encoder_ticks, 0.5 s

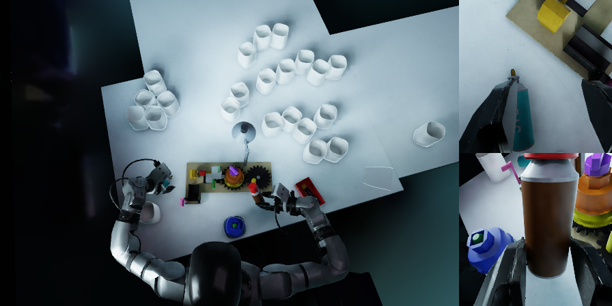R joints -23 -74 30 -3 64 10 54, 255 -129 133, 22 88 -42, 89 -35 -27, 34. L joints -49 68 -32 13 -28 43 -58, 333 210 90, 31 -48 -82, -78 -62 7, 52. Camera 77 -22 1150, 33 0 -94, -1 -100 0
1784,1211,2392,2015,2775,2162,2659,34,1490,2822,1680,2200,1730,2536,1386,52

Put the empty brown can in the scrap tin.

1653,1096,2413,2101,2664,2523,2657,0,1379,2757,1563,2316,1852,2629,1393,52
